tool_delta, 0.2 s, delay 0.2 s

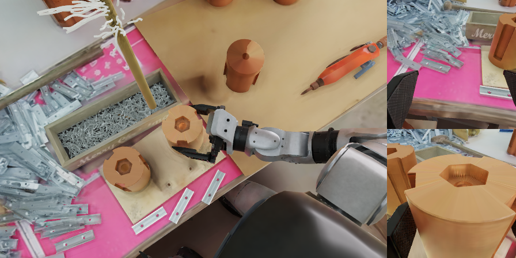R -22 668 188, -96 17 23, 24 0 97, 78. L -117 631 -78, -67 31 68, 72 2 70, 82. Camera 756, 0 96 27, 100 0 0

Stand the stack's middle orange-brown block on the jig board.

R493495504502504500483 L500500500
